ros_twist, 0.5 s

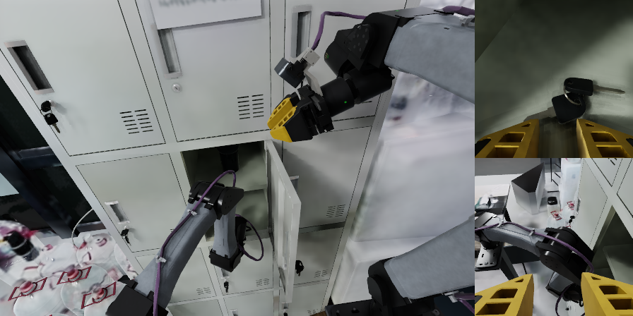R 216 -63 547, 8 91 -41, 100 -8 2, 30. L 439 78 12, 90 13 -41, 14 -99 0, 23. Camera -140 22 727, 83 -2 -56, -9 -99 -10

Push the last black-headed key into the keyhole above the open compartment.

right_twist: {linear: {x: 0.000, y: 0.000, z: 0.000}, angular: {x: 0.00, y: 0.00, z: 0.00}}
right_gripper: {position: 0.030}
left_twist: {linear: {x: -0.004, y: -0.010, z: -0.002}, angular: {x: 0.02, y: 0.00, z: 0.33}}
left_gripper: {position: 0.023}
